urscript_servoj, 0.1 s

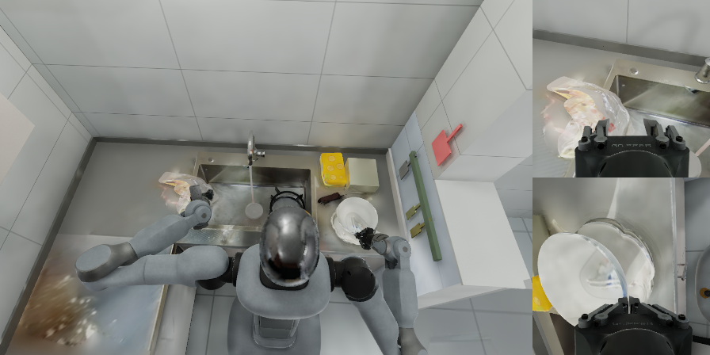R joints -117 56 76 139 159 5 75, 260 -344 316, 46 22 -86, -89 16 -43, 3. L joints 0 9 58 -140 -116 10 -58, 411 371 384, 68 18 -71, 26 -97 0, 54. Camera -199 40 1590, 50 3 -86, 5 -100 0
servoj([-2.0358, 0.9772, 1.3297, 2.4273, 2.7814, 0.0878, 1.3088]) # right
rq_move(249) # right
servoj([0.0020, 0.1626, 1.0082, -2.4347, -2.0229, 0.1689, -1.0066]) # left
rq_move(119) # left

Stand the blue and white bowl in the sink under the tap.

servoj([-2.0012, 0.9366, 1.2552, 2.4428, 2.7560, 0.1332, 1.2906]) # right
rq_move(255) # right
rq_move(118) # left
